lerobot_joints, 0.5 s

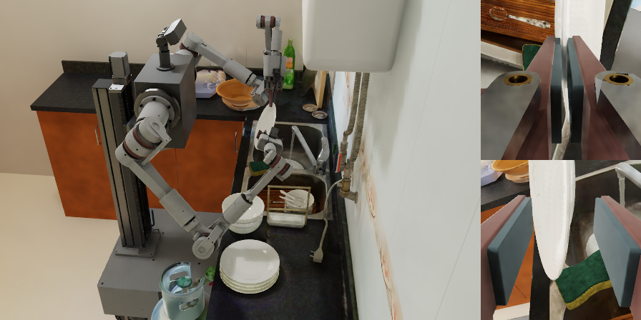R joints 138 -70 -101 -97 99 93 -20, 405 -79 278, -4 95 -32, 95 -7 -31, 33. L joints -152 -102 120 -113 -71 137 -23, 404 85 330, -2 -36 -93, -95 -29 13, 3. Camera 452 -1621 1215, -9 82 -56, 99 10 0
{"right_j1.pos": 138.0, "right_j2.pos": -70.5, "right_j3.pos": -100.8, "right_j4.pos": -96.6, "right_j5.pos": 98.7, "right_j6.pos": 93.5, "right_j7.pos": -19.6, "right_grip.pos": 43, "left_j1.pos": -151.9, "left_j2.pos": -102.0, "left_j3.pos": 120.3, "left_j4.pos": -112.6, "left_j5.pos": -70.6, "left_j6.pos": 136.6, "left_j7.pos": -23.2, "left_grip.pos": 4}

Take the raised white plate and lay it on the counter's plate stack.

{"right_j1.pos": 137.5, "right_j2.pos": -73.4, "right_j3.pos": -103.2, "right_j4.pos": -96.0, "right_j5.pos": 95.9, "right_j6.pos": 91.6, "right_j7.pos": -20.0, "right_grip.pos": 23, "left_j1.pos": -151.9, "left_j2.pos": -102.0, "left_j3.pos": 120.3, "left_j4.pos": -112.6, "left_j5.pos": -70.6, "left_j6.pos": 136.6, "left_j7.pos": -23.2, "left_grip.pos": 0}
